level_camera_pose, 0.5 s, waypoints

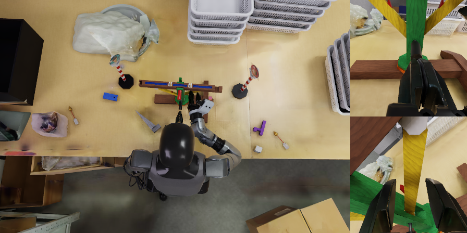R 86 1178 366, -6 20 98, 75 66 -9, 34. L 23 1242 288, 10 3 99, 99 -6 -10, 0. Camera 1340, 0 98 22, 100 0 0
R522794341494520598575566491034 L506811322510503599599494490000

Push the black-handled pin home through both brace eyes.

R522794341494520598575566491035 L506811326510503599599495490000
